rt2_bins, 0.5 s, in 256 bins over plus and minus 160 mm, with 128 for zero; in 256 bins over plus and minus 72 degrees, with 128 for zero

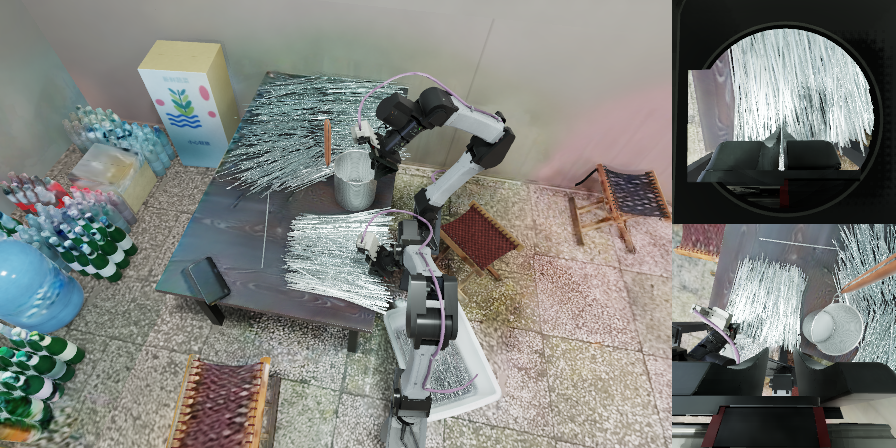R 193 -239 800, 59 22 -78, 34 -94 0, 39. L 157 -57 544, 71 -8 -70, -12 -99 -1, 2. Camera 148 500 1594, 12 -56 -82, -98 -21 0

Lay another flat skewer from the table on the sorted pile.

0 128 128 128 128 128 128 137 129 128 128 128 127 128 212
